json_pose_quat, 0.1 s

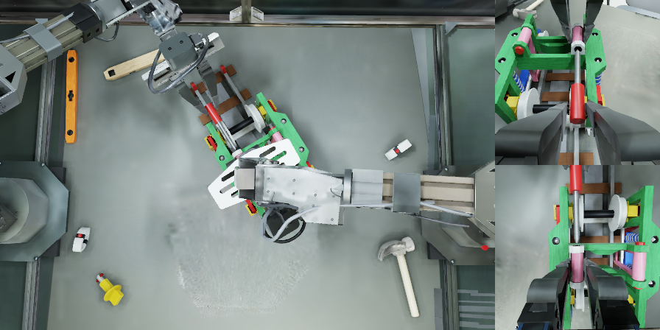R 90 1 130, 22 13 -97, 52 -86 0, 14. L 195 67 131, -73 -46 -50, -53 85 -1, 14. Camera -4 0 845, 13 -1 -99, 1 -100 1
{"right": {"position": [0.090, 0.001, 0.130], "rotation": [0.033, -0.956, -0.266, -0.123], "gripper": 0.014}, "left": {"position": [0.195, 0.067, 0.131], "rotation": [0.482, 0.237, -0.832, 0.141], "gripper": 0.014}}

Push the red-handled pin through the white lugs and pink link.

{"right": {"rotation": [0.033, -0.955, -0.267, -0.123], "gripper": 0.011}, "left": {"position": [0.193, 0.067, 0.132], "rotation": [0.481, 0.239, -0.832, 0.142], "gripper": 0.011}}
